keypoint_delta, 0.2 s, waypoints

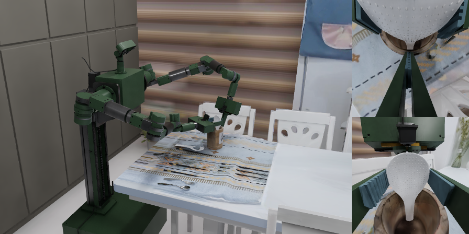R 235 693 1833, 84 4 55, 55 1 -84, 62. L 270 722 1857, -27 94 -22, -61 1 79, 0. Camera 851, 0 34 94, 100 0 0

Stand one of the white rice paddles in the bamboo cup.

R503502502506505490493504510 L500500500
